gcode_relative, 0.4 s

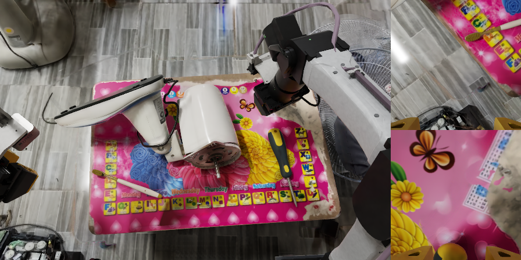R 385 -148 90, 9 1 -100, 43 -90 3, 29. L 219 344 233, 25 -22 -94, -63 -77 1, 40. Camera 97 46 739, 33 -1 -94, -4 -100 0

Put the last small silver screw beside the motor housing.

T1 G91 G1 X84.5 Y15.1 Z-35.2 A0.8 B-1.3 C-6.6 S29.7
T2 G91 G1 X0.0 Y0.0 Z0.0 A0.0 B0.0 C0.0 S40.0
